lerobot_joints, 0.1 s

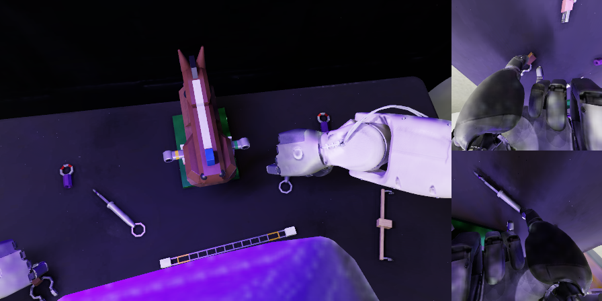R joints 103 -43 -43 87 -134 -17 15, 461 -167 51, 29 -9 -95, -40 -92 -3, 30, tips -49 -72 195, -46 -113 199, -27 -77 97, -7 -80 92, 12 -87 82. L joints 128 -42 -109 100 -142 -51 -24, 312 388 42, 21 16 -96, 60 -80 0, 29, tips -47 72 189, -45 115 195, -27 81 96, -7 82 90, 12 88 79. Camera 173 13 798, 42 -6 -91, -13 -99 0
{"right_j1.pos": 102.8, "right_j2.pos": -43.2, "right_j3.pos": -43.4, "right_j4.pos": 87.4, "right_j5.pos": -134.3, "right_j6.pos": -16.6, "right_j7.pos": 14.7, "right_grip.pos": 32, "right_thumb_x.pos": -48.8, "right_thumb_y.pos": -72.4, "right_thumb_z.pos": 195.0, "right_index_x.pos": -46.0, "right_index_y.pos": -113.4, "right_index_z.pos": 199.4, "right_middle_x.pos": -27.4, "right_middle_y.pos": -77.1, "right_middle_z.pos": 97.1, "right_ring_x.pos": -7.2, "right_ring_y.pos": -79.7, "right_ring_z.pos": 92.2, "right_little_x.pos": 11.9, "right_little_y.pos": -86.8, "right_little_z.pos": 81.8, "left_j1.pos": 128.4, "left_j2.pos": -41.7, "left_j3.pos": -109.1, "left_j4.pos": 100.2, "left_j5.pos": -142.1, "left_j6.pos": -50.6, "left_j7.pos": -23.7, "left_grip.pos": 31, "left_thumb_x.pos": -47.5, "left_thumb_y.pos": 72.5, "left_thumb_z.pos": 189.2, "left_index_x.pos": -45.5, "left_index_y.pos": 115.1, "left_index_z.pos": 194.7, "left_middle_x.pos": -26.7, "left_middle_y.pos": 80.8, "left_middle_z.pos": 96.2, "left_ring_x.pos": -7.1, "left_ring_y.pos": 82.0, "left_ring_z.pos": 89.5, "left_little_x.pos": 12.1, "left_little_y.pos": 88.2, "left_little_z.pos": 79.0}

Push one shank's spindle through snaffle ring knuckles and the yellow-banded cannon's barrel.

{"right_j1.pos": 103.7, "right_j2.pos": -41.9, "right_j3.pos": -45.4, "right_j4.pos": 86.9, "right_j5.pos": -134.0, "right_j6.pos": -17.6, "right_j7.pos": 13.7, "right_grip.pos": 34, "right_thumb_x.pos": -48.6, "right_thumb_y.pos": -72.6, "right_thumb_z.pos": 194.9, "right_index_x.pos": -45.9, "right_index_y.pos": -113.1, "right_index_z.pos": 199.4, "right_middle_x.pos": -27.4, "right_middle_y.pos": -77.1, "right_middle_z.pos": 97.1, "right_ring_x.pos": -7.2, "right_ring_y.pos": -79.7, "right_ring_z.pos": 92.2, "right_little_x.pos": 11.9, "right_little_y.pos": -86.8, "right_little_z.pos": 81.8, "left_j1.pos": 128.4, "left_j2.pos": -41.7, "left_j3.pos": -109.1, "left_j4.pos": 100.2, "left_j5.pos": -142.1, "left_j6.pos": -50.6, "left_j7.pos": -23.7, "left_grip.pos": 34, "left_thumb_x.pos": -47.6, "left_thumb_y.pos": 72.9, "left_thumb_z.pos": 189.0, "left_index_x.pos": -45.4, "left_index_y.pos": 115.0, "left_index_z.pos": 194.7, "left_middle_x.pos": -26.6, "left_middle_y.pos": 80.8, "left_middle_z.pos": 96.3, "left_ring_x.pos": -7.1, "left_ring_y.pos": 82.0, "left_ring_z.pos": 89.5, "left_little_x.pos": 12.1, "left_little_y.pos": 88.2, "left_little_z.pos": 79.0}
